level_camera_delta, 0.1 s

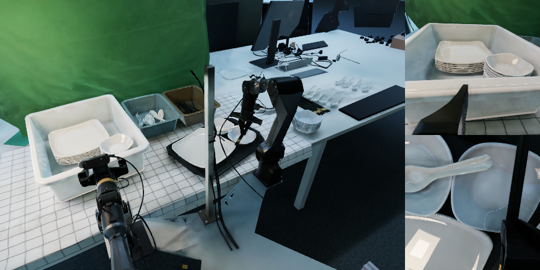R 195 692 989, -4 100 0, 89 4 -45, 12. L -341 613 671, -40 19 90, 91 -4 41, 100. Camera 772, 0 59 81, 100 0 0

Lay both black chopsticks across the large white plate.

R500492501501500500488
